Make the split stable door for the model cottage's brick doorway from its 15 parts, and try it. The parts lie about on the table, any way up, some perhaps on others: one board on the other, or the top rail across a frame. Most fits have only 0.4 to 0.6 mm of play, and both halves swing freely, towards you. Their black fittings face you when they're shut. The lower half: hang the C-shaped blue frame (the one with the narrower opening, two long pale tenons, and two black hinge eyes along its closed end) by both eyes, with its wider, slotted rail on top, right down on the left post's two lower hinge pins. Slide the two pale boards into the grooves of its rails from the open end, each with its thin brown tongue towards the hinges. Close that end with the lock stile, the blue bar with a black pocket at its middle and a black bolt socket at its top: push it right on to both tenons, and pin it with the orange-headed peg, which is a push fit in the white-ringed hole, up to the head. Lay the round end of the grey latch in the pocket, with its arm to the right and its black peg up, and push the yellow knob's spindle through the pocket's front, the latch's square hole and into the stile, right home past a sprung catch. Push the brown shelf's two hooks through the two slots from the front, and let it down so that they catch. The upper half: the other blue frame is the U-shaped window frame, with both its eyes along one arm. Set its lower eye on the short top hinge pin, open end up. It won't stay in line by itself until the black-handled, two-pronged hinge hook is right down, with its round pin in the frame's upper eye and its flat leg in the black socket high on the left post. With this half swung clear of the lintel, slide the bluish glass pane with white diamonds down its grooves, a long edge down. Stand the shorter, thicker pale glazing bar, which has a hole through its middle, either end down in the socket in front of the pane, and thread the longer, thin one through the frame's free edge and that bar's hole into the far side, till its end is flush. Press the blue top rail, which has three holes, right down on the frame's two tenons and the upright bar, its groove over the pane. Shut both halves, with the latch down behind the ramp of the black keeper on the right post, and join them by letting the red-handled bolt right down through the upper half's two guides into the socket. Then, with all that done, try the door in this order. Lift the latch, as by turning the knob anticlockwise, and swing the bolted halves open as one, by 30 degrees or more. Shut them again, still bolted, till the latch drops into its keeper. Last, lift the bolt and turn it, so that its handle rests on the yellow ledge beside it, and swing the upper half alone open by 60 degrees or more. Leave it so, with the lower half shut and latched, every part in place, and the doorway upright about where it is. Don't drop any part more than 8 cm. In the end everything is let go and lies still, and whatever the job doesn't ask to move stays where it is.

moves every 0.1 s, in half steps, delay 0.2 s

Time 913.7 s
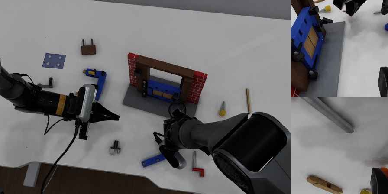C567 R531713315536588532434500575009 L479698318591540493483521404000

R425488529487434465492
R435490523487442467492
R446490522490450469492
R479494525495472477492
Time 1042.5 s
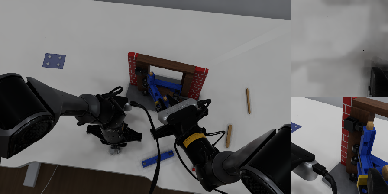C567 R510681323458532585590502543016 L476719307501600498599499485013

L495502497498500502491
L495502497498500502491
L495502497
L495502497
L495502497
L495502497
L495502497
L496502499
L496502499
L498502498
L498502498
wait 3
L498478500
L500454500
L498452502504472497491
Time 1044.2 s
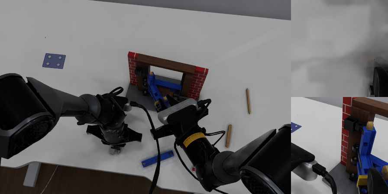C567 R510681323458532585590502543016 L476719307500600498599500485010

L503456508509444495491
L505470507511424492491
L503480506511416492491
L505484505511418490491
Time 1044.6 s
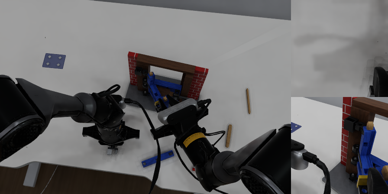C567 R510681323458532585590502543016 L473714306497600497600503508010

L507484507511418488491
L512492511511434488491
L514502510511448488491
L516514512509470489491
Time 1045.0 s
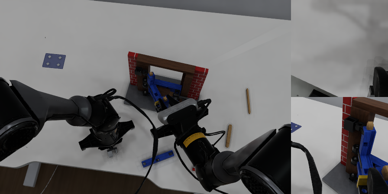C567 R510681323458532585590502543016 L471714304497600499589503546010

L516526510507486491491
L515518508505496493491
L513506508505498493491
L513496508505500493491
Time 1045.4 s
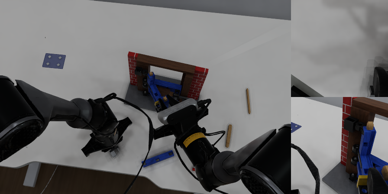C567 R510681323458532585590502543016 L471718304499600501579500561010

L513494508505500493491
L513494506505500493491
L513494506503500494491
L511494505503500495491
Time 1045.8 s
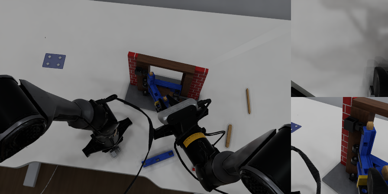C567 R510681323458532585590502543016 L471718304500600502579499562010

L509494505
L507494505
L505494503
L505494503
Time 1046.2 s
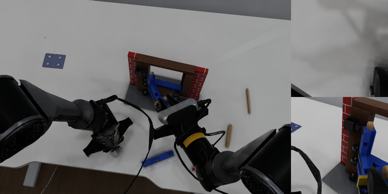C567 R510681323458532585590502543016 L472718305501600502579498561010

L502496502
hold
hold
hold
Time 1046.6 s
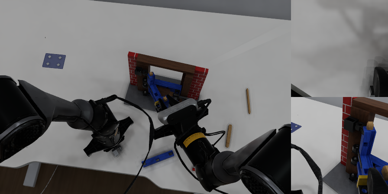C567 R510681323458532585590502543016 L472717305502600503579497561010

L500504500502500502491
L498506502503500504491
L498506502
L498506500
L498506500
L498506498
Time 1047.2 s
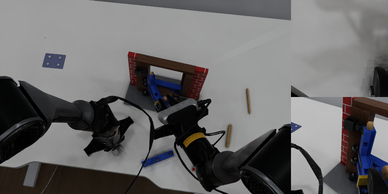C567 R510681323458532585590502543016 L472717305501600505579496561010

L498506498
L500506498
hold
hold
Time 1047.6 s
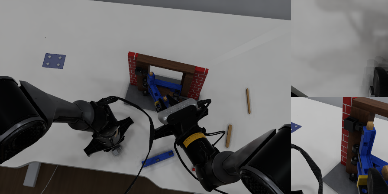C567 R510681323458532585590502543016 L472718305500600504579497561010

hold
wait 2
L502498502502500500514
L500498502502500500512
L500500502500500500508
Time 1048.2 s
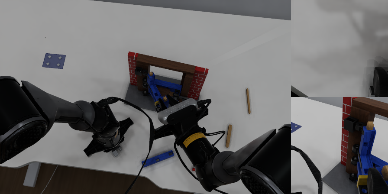C567 R510681323458532585590502543016 L472718305500600504579497561011

hold
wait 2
L498482498
L498462498
L497446496
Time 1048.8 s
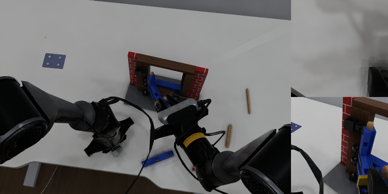C567 R510681323458532585590502543016 L472718305500600505579497561021

L495440495
L495460495
L497478494
L499490494
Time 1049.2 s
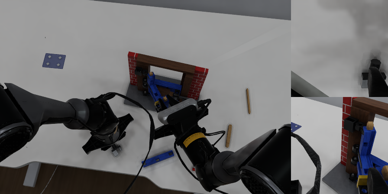C567 R510681323458532585590502543016 L472710306501600505579496561021

L499492496
L499492496
L499492496
L500494498
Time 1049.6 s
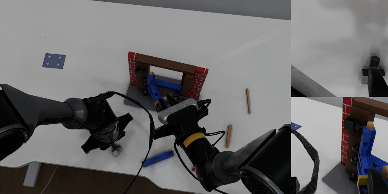C567 R510681323458532585590502543016 L472709305500600505579497561021

hold
hold
hold
hold
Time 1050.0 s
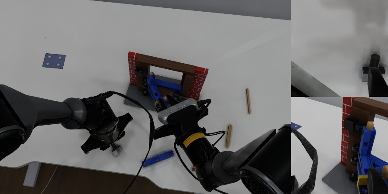C567 R510681323458532585590502543016 L472709305500600505579497561021

L476510503477498505500
L452520507453498509500
L450522503433500497510
L459518494425502484510
L485502496430504463505
